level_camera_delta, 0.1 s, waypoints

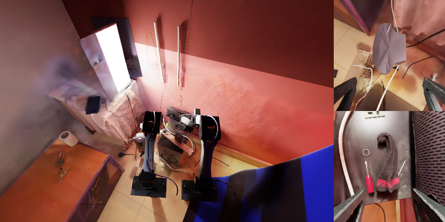R 187 942 571, -30 90 33, 44 -18 88, 63. L -158 972 522, -59 81 -9, -13 1 99, 90. Camera 1394, 1 79 62, 100 -2 0

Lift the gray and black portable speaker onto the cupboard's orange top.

R482538519501501500499 L466539491499503499500
